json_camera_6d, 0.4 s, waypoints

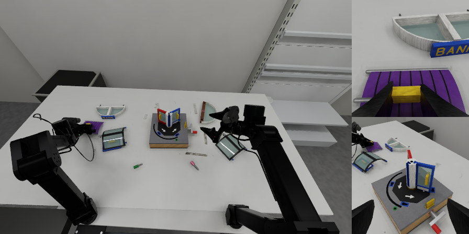R 136 21 620, -77 -16 61, 56 -61 55, 87. L -524 48 859, 5 -35 94, 100 7 -3, 30. Camera 739, 3 -64 -77
{"right": {"position": [0.136, 0.021, 0.620], "rotation": [-0.287, -0.772, -0.567, 0.565, -0.614, 0.551], "gripper": 0.087}, "left": {"position": [-0.524, 0.048, 0.859], "rotation": [0.059, -0.935, -0.350, 0.997, 0.073, -0.027], "gripper": 0.030}}

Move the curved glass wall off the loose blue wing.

{"right": {"position": [0.136, 0.022, 0.621], "rotation": [-0.287, -0.773, -0.566, 0.566, -0.613, 0.551], "gripper": 0.088}, "left": {"position": [-0.524, 0.049, 0.859], "rotation": [0.059, -0.938, -0.341, 0.997, 0.074, -0.031], "gripper": 0.045}}
